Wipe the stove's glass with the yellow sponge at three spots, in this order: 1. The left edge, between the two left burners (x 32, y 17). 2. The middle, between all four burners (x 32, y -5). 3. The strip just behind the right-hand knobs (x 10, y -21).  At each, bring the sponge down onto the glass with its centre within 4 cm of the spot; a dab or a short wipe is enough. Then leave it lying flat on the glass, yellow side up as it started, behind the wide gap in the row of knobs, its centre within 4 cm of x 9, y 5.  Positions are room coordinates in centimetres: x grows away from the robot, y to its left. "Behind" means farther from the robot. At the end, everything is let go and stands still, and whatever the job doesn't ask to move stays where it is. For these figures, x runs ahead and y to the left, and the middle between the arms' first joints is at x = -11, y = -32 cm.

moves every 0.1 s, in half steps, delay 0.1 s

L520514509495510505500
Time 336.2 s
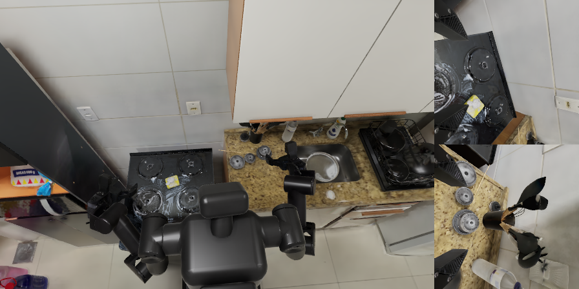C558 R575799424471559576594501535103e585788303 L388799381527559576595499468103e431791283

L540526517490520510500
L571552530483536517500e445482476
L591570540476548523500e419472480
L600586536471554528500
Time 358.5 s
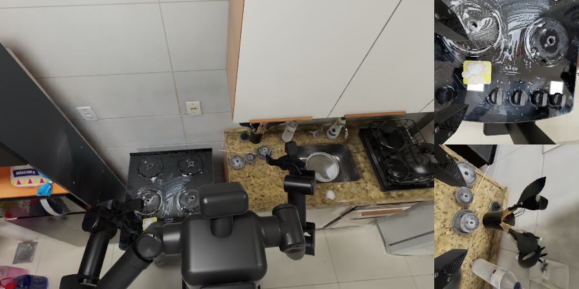C558 R575799424471559576594501535103e585788303 L405825337534594506517500401103e393748249

hold
hold
hold
hold
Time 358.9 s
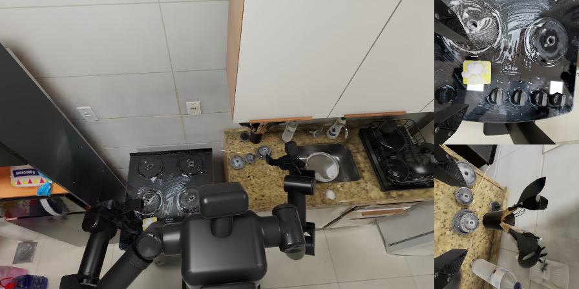C558 R575799424471559576594501535103e585788303 L405825337534594506517500401103e393748249

hold
hold
hold
hold
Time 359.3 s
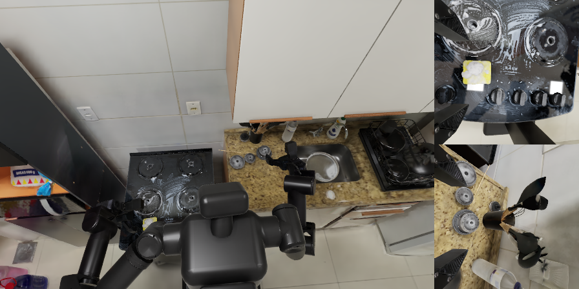C558 R575799424471559576594501535103e585788303 L405825337534594506517500401103e393748249

done
